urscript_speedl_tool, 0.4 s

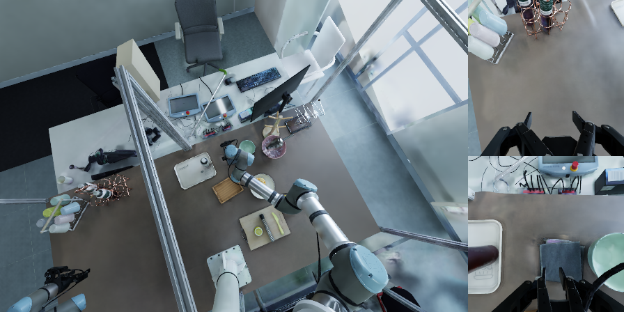R -33 1332 307, -4 99 9, 92 0 40, 32. L -921 1157 -439, 0 99 14, 100 -1 7, 88. Camera 1409, 0 97 23, 100 0 0

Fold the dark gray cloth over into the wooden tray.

speedl(in_tool([0.003, -0.012, 0.022, 0.00, 0.00, 0.00]), a=5) # right
rq_move(163) # right
speedl(in_tool([0.000, 0.000, 0.000, 0.00, 0.00, 0.00]), a=5) # left
rq_move(0) # left
